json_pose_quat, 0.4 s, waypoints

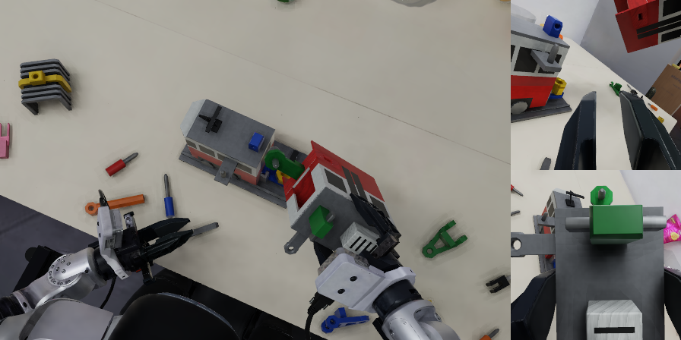R 242 -89 281, 54 73 -41, 78 -27 56, 68. L 173 101 140, 71 -69 12, -66 -60 45, 17. Camera 105 -42 946, 23 10 -97, 40 -92 0
{"right": {"position": [0.242, -0.089, 0.281], "rotation": [0.074, -0.588, -0.599, -0.538], "gripper": 0.068}, "left": {"position": [0.173, 0.101, 0.140], "rotation": [0.435, 0.657, -0.098, 0.608], "gripper": 0.017}}

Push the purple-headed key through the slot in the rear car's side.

{"right": {"rotation": [0.074, -0.587, -0.600, -0.539], "gripper": 0.027}, "left": {"position": [0.125, 0.170, 0.047], "rotation": [0.255, 0.740, -0.282, 0.554]}}
